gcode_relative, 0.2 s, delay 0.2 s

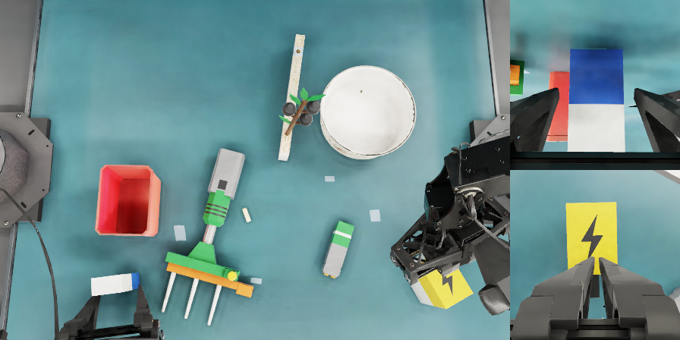R -163 -264 139, -46 -24 -85, -46 89 0, 3. L -216 227 49, 76 10 -64, -13 99 0, 63. Camera -158 7 791, 20 0 -98, 1 -100 0

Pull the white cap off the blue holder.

T1 G91 G1 X8.7 Y24.6 Z3.4 A-0.6 B-0.6 C-3.1 S2.0
T2 G91 G1 X0.8 Y-0.2 Z-1.8 A0.0 B0.0 C0.0 S63.1
